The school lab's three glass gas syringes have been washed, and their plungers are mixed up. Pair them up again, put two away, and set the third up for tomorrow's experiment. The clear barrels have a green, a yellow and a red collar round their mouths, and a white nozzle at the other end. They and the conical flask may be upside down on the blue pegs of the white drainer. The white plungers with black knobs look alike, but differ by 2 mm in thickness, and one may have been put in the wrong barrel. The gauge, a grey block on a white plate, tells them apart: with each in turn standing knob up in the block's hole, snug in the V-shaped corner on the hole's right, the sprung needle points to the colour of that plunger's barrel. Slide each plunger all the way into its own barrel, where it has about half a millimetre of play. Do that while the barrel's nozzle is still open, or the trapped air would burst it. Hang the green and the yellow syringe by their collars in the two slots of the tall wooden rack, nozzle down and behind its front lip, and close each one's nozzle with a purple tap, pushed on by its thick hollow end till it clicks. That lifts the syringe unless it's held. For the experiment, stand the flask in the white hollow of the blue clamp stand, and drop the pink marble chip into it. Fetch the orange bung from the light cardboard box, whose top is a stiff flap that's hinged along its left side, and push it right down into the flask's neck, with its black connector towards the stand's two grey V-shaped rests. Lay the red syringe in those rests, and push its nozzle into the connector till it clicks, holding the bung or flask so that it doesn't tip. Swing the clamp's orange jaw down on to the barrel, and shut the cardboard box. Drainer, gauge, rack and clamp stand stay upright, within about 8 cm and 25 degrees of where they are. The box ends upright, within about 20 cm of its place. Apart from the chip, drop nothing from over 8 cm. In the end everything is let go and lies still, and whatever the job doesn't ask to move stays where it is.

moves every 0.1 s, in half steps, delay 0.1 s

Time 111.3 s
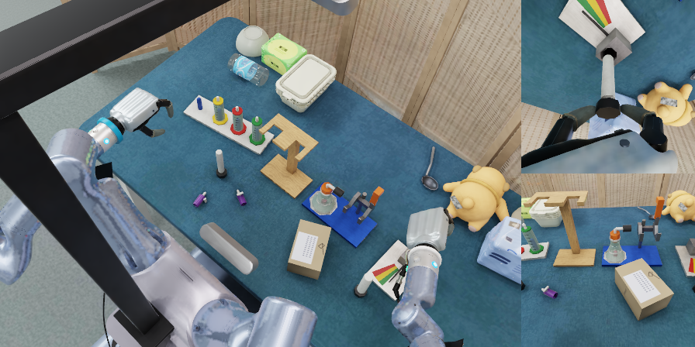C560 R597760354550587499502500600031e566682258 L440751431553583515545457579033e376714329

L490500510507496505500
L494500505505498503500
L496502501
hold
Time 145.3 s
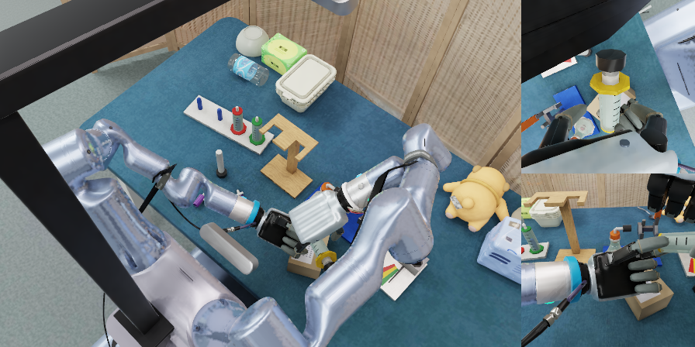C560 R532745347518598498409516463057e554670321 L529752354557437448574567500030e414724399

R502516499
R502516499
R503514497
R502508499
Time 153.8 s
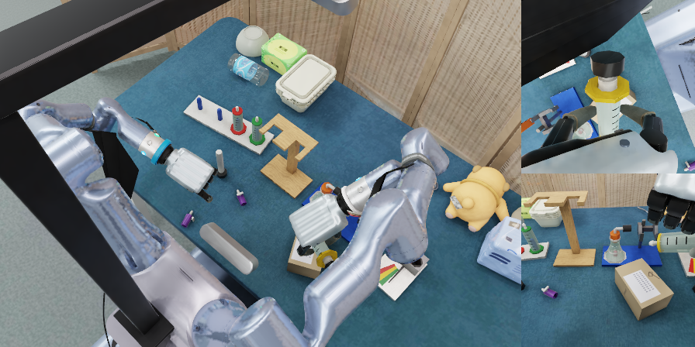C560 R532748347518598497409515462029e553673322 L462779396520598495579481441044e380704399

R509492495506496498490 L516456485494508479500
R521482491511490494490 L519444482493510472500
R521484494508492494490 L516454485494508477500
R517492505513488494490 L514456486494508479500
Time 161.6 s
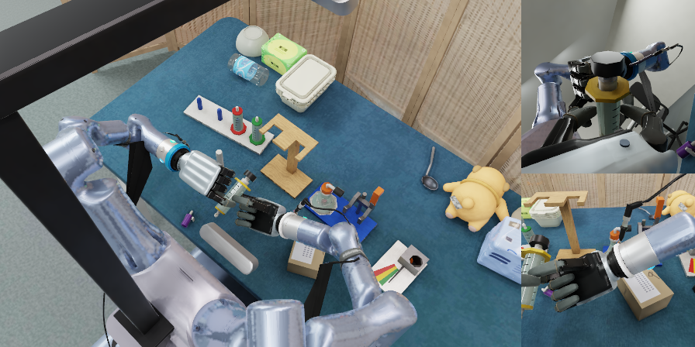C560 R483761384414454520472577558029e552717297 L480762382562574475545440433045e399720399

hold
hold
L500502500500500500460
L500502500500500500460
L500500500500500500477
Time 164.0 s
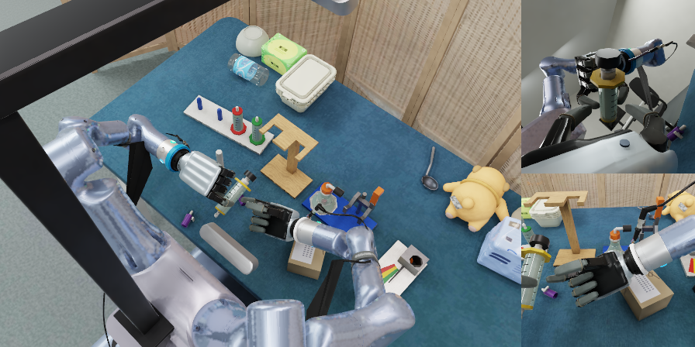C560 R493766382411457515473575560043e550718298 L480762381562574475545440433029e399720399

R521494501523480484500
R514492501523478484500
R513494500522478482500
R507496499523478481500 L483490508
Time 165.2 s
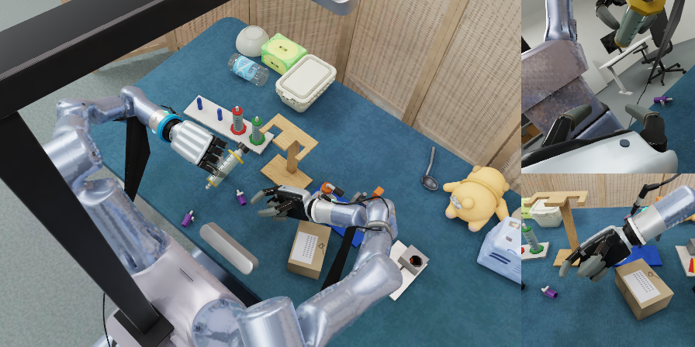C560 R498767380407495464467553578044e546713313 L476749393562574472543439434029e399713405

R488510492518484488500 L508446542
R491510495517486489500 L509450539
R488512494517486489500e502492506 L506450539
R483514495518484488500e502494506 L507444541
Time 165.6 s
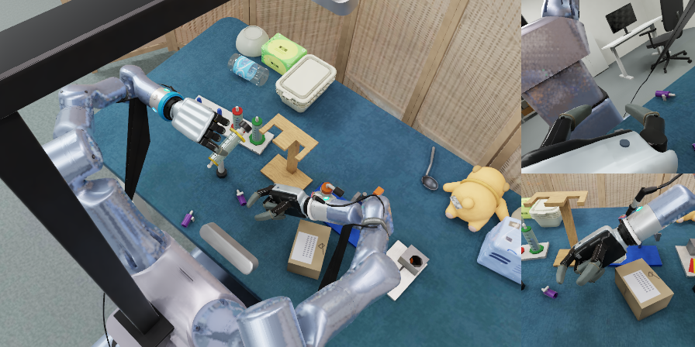C560 R495769378412509454462544581044e545713314 L477737403562574472543439434029e402707410

R486512496516486487500 L507446538504498499490
R485514497517486489500 L505446535
R482516494518484488500 L503444539503496500490
R481514495515488490500 L505446535
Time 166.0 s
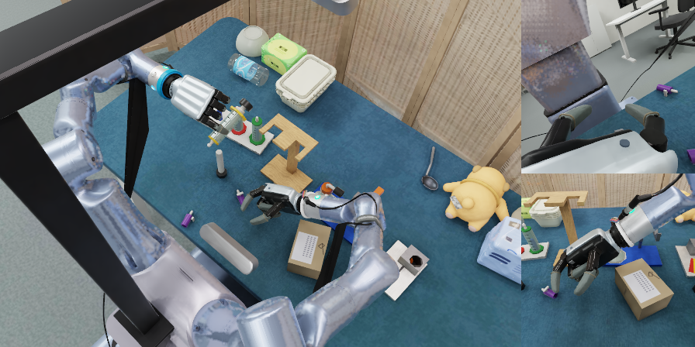C560 R493772377418521447457538582044e545712315 L478728409561574473544440433029e403701413

R475516495520484486500 L502472519
R471522493525480483500 L501492504
R462520495527478483500
R462522497527478483500
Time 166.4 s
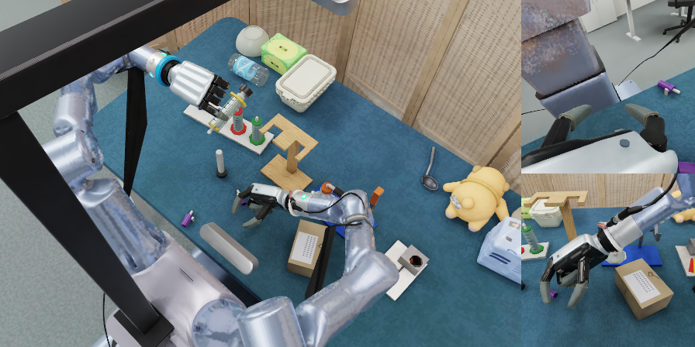C560 R487775376430540442449528581044e545713314 L478721414562574475544440433029e404698415

R460520499527478483500
R459520500526478484500
R456518502529478485500
R453516505529480485500e496492511
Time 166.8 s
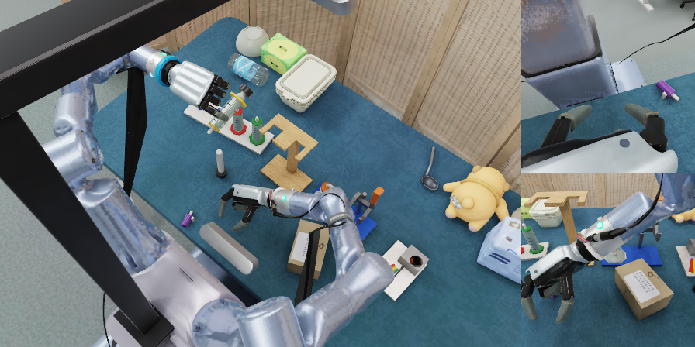C560 R479779376445560442439519577044e544715314 L478721414562574475544440433029e404698415

R453512505527480483500e495488517
R457512507526480481500
R459510513529478482500
R455510511529478485500
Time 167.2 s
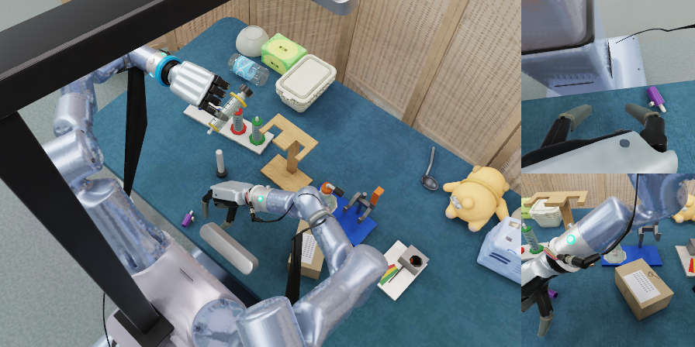C560 R469782378462577449430511570044e542714317 L478721414562574475544440433029e404698415

R455508511529480485500
R455508511527480483500
R456508512529478482500e481486528
R457508514530478483500
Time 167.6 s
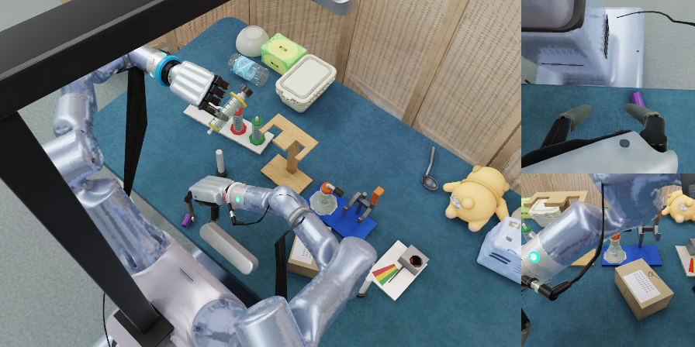C560 R460784381479590463421507560044e538713320 L478721414562574475544440433029e404698415

R462506513529480485500
R466504512526482484500
R479504506517488489500
R484504505518488491500
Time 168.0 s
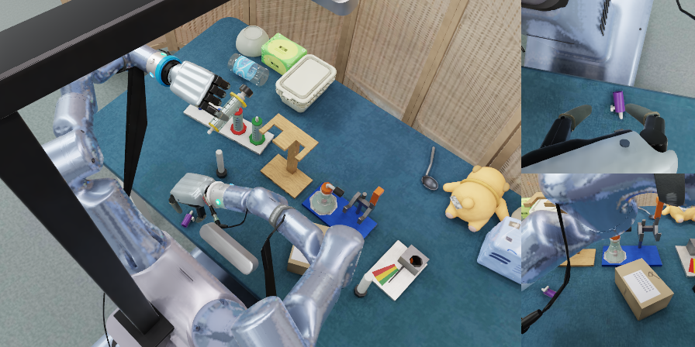C560 R453785383493598479414505550044e534712324 L478721414562574475544440433029e404698415

R483506508521484488500
R483504504517486489500e489484519
R490510503511494494500e493488513
R500512503506496495500
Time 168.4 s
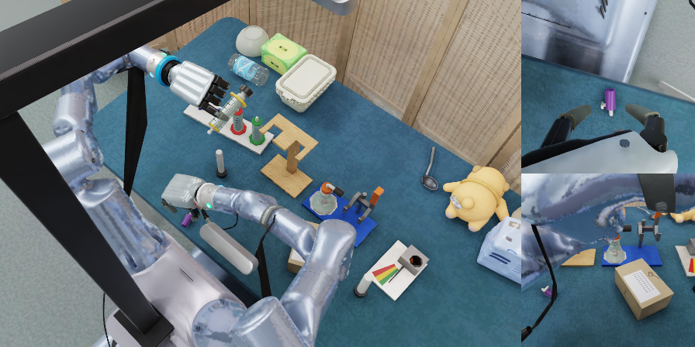C560 R450786385502600492410505543044e532711326 L478721414562574475544440433029e404698415

R501514502505498496500
R497514500506496498500
R497516500506496495500
R497510500
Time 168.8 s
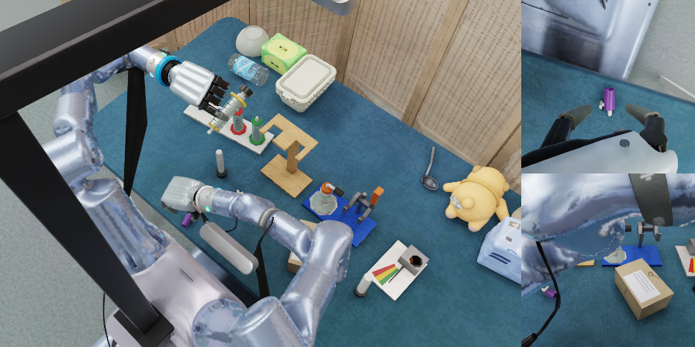C560 R450788385505600496409506541044e531712326 L478721414562574475544440433029e404698415

R500506500
hold
hold
hold
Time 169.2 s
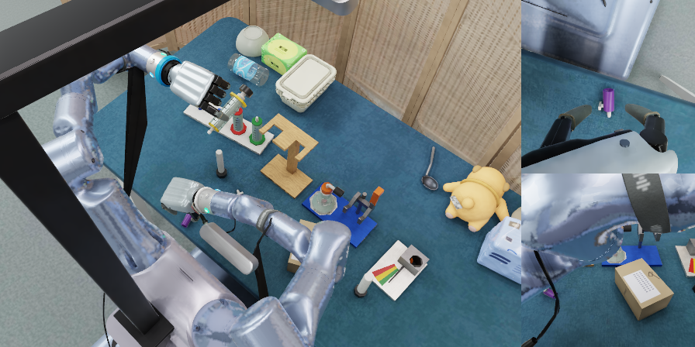C560 R450789385506600497409507541044e530712326 L478721414562574475544440433029e404698415

hold
R500514500500498500484
R500526500500496500484
R498524494498498501494
R496518495
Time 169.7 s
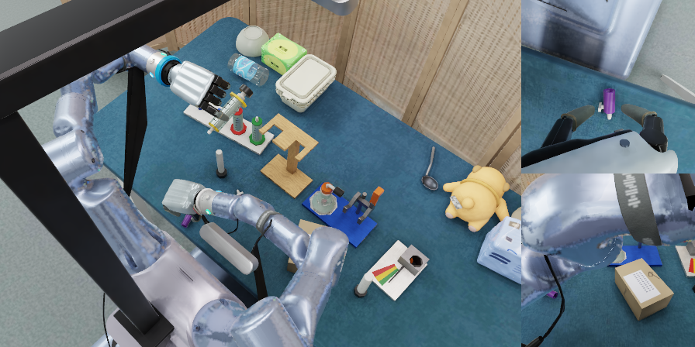C560 R450793386507600498408507539035e529715325 L478721414562574475544440433029e404698415

R499516498
R499516498
R499516496
R500514497
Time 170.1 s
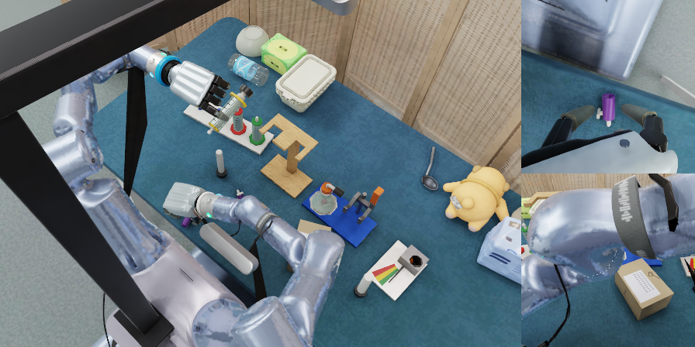C560 R450796385506600499408506538035e527717324 L478721414562574475544440433029e404698415

R499514498
R499510498
R499504498
hold
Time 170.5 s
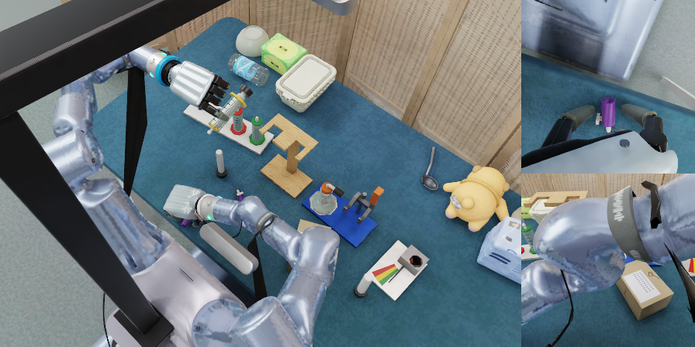C560 R450798385506600498408506539035e526716325 L478721414562574475544440433029e404698415

hold
hold
R500502500500500500469 L505508481508490488490
R500502500500500500469 L511516460515482477490
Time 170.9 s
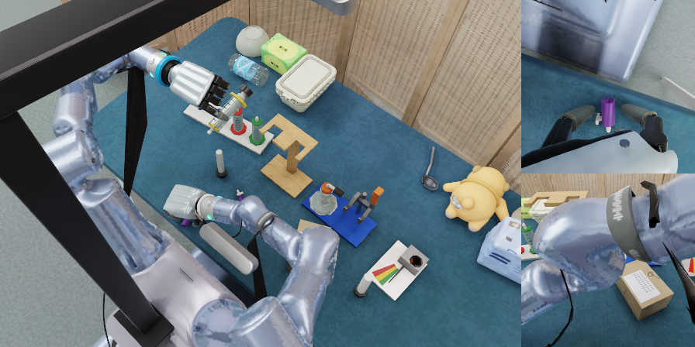C560 R450798385506600498408506539025e526716325 L479721413564573477544440433029e402698414

R500500500498502501490 L507522451511476478490
R502500499500500500490 L510518448511474478490
R502476499498502501490 L510516443512472480490
R502454499495502504490 L511512440512470483490
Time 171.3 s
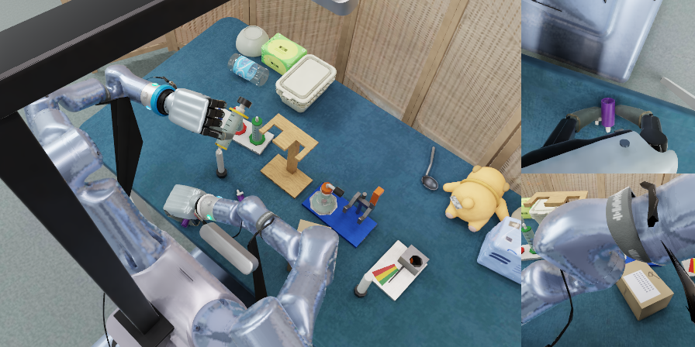C560 R450797385505600497408506539015e526715326 L481724402578562497544440433029e384704402

R508454507488508510490 L509510438511468486490
R511468504478512518490 L511508437513468487490
R513470500474514521490 L507506464507482492490
R513468497472514523490 L502502490499494498490
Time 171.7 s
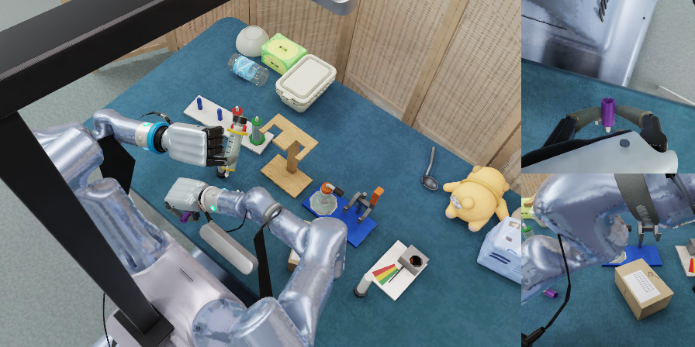C560 R451790384495599484410503544015e530711328 L484726390583553519551442437029e373711384

R516468497474514521490
R516468495471514521490e514482504
R521468494471514521490e512482506
R522466492471514521490
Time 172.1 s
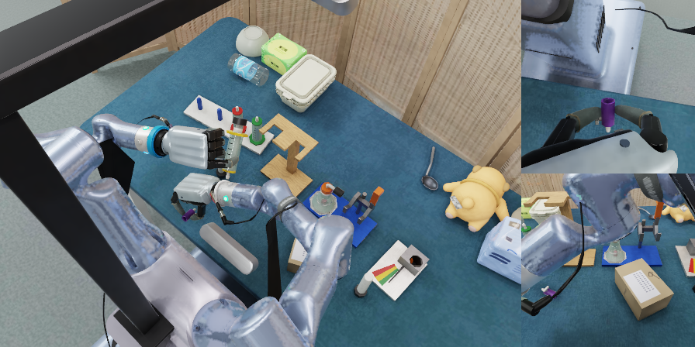C560 R454784383478591465415500553015e532709328 L484726390582553520553442438029e373712381

R522466492472512520490
R524466491472512520490
R524466491472512520490
R524466491472512520490
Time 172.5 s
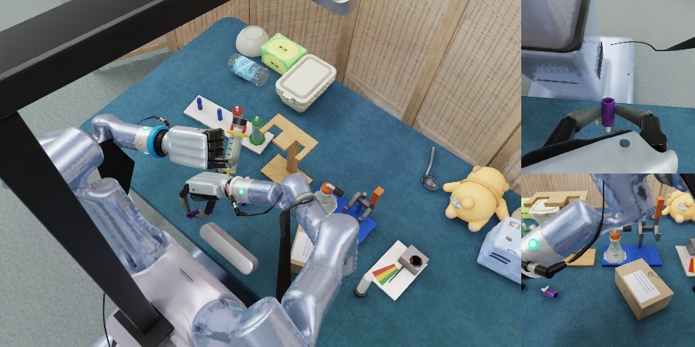C560 R458777380461577449421500561015e535707328 L484726390582553520553442438029e373712381

R525466490471512521490
R525466490469512520490
R525466490471512518490
R524464488471510518490
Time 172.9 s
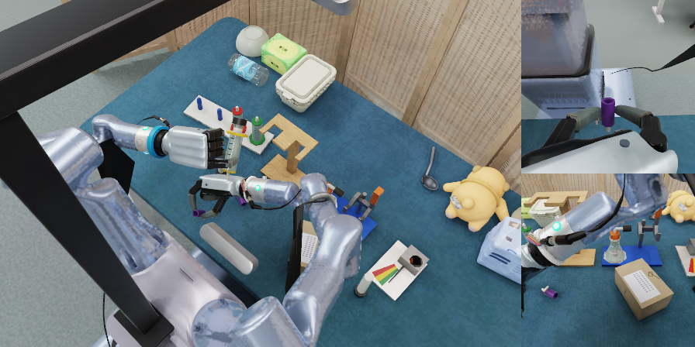C560 R462770378446557438426504568015e536707327 L484726390583553520552442438029e373712381

R525466490471510518490
R524466491471512518490
R521466491470512517490
R524466491471512515490
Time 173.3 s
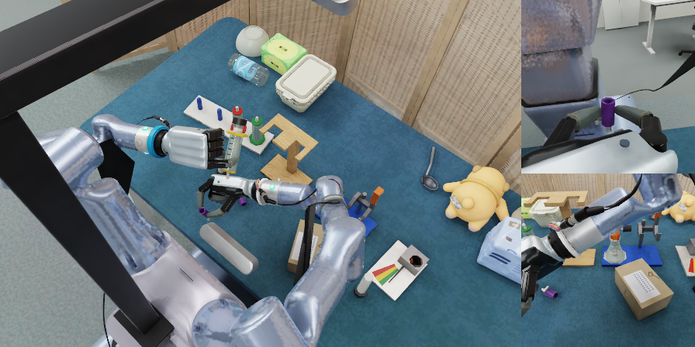C560 R467763375435534432431511572015e538707326 L484726390583553520552442438029e373712381

R525466493471512515490
R522466492469512515490
R521466494469512515490
R522466492470512514490
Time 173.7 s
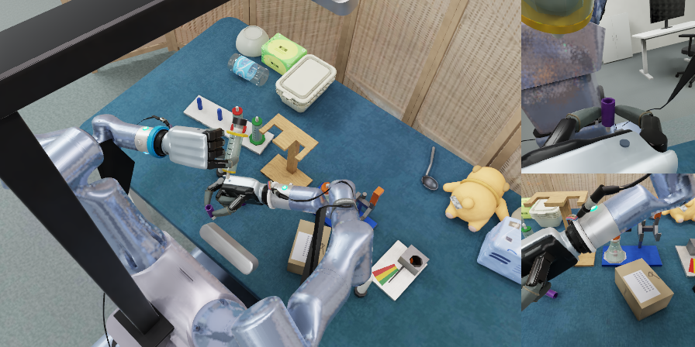C560 R471757373426510433436522574015e541706324 L484726390583553520552442438029e373712381

R521466494470512514490
R520468496470514514490
R519470498470514514490
R519472498470514514490
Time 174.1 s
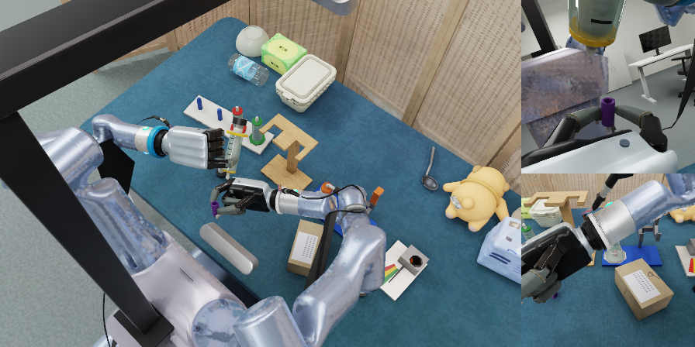C560 R475750372421486441440533573015e546704320 L484726390583553520552442438029e373712381

R518472501470514511490
R517472502470514511490
R517472505470516511490
R515474506469516512490
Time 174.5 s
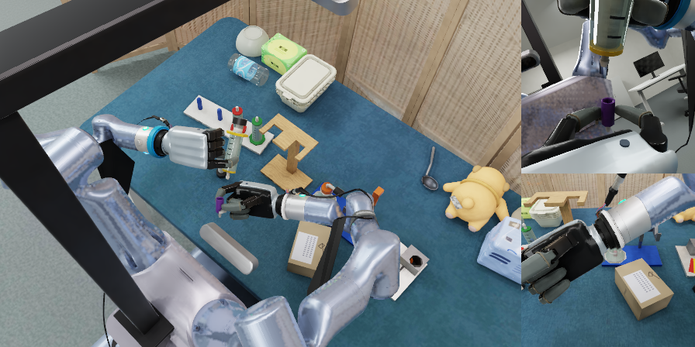C560 R477745371418466455444545569015e551701317 L484726390583553520552442438029e373712381

R513478510470516511490
R512480511472516510490
R508486507484510505490
R506490508493506503490
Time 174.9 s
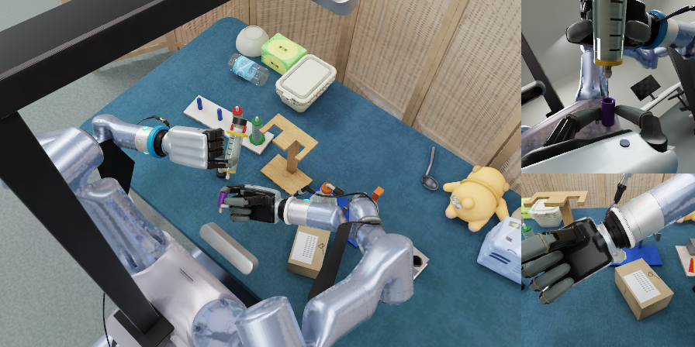C560 R479741373417452472446555564015e555698314 L484726390583553520552442438029e373712381

R506490513494504502490
R506488513494504502490
R504486512497504503490
R503488510497504503490
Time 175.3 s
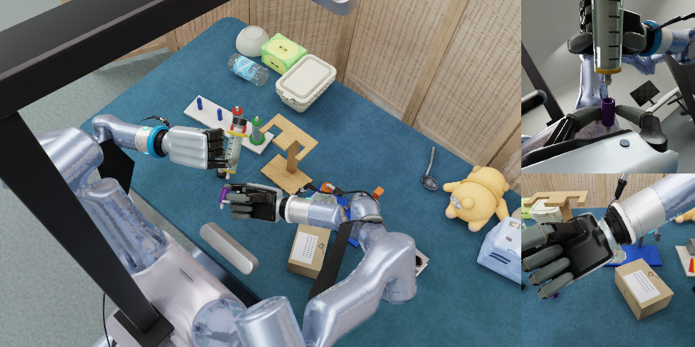C560 R480739374417449477447558562015e556696314 L484726390583553520552442438029e373712381

R504488512494504502490
R505492509
R504496505
R501496502
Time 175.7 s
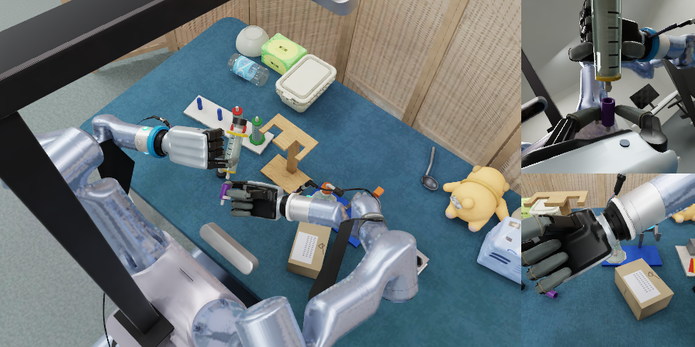C560 R481738376417448480448559562015e556695314 L484726390583553520552442438029e373712381

R501496502
R501496502
R503498503
R501498502
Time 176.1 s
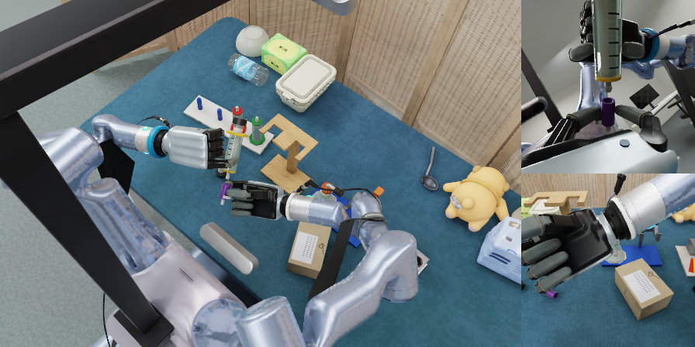C560 R481738376417448480448559562015e556695314 L484726390583553520552442438029e373712381

hold
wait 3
R501494504503502500490
R502490512504502502490
R504488515
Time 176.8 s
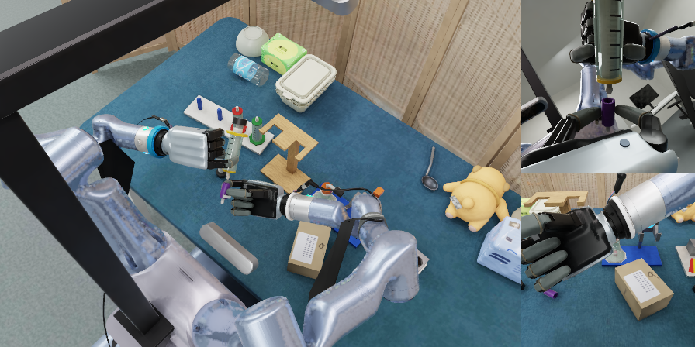C560 R481737377417448480448558563015e556695314 L484726390583553520552442438029e373712381

R502490512
R500490510
R502490512
R502492509
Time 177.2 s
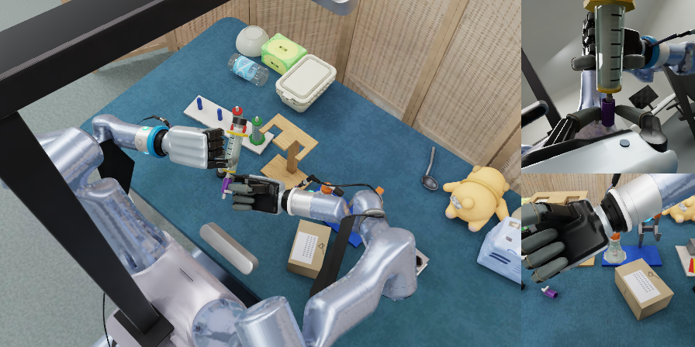C560 R481735379417448480448558563015e556695315 L484726390583553520552441438029e373712381

R502496506
R501496504
R501496504
R501498504
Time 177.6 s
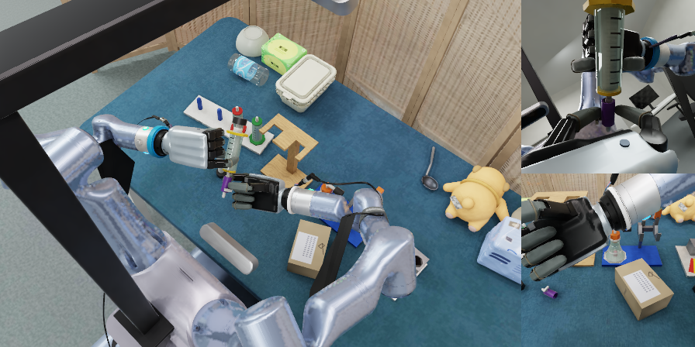C560 R481735379417448480448558563015e555694315 L484726390583553520552441438029e373712381

R503498503
R503498503
R503498503
hold
R502496506
R503492510
R504490512
R503492510
